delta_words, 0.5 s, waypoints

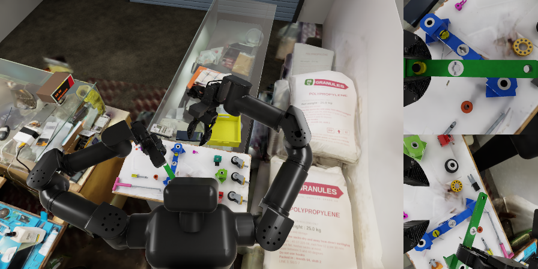R 0 890 552, -30 87 -39, -80 0 60, 50. L -171 995 534, 15 98 15, -84 20 -51, 24. Camera 1091, 2 84 55, 100 -3 0

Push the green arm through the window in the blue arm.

R left 34 up 5 near 38 tipaway 19 ccw 4 tipleft 8 close 10 L left 48 down 23 away 1 tipnear 6 ccw 21 tipleft 2 close 24
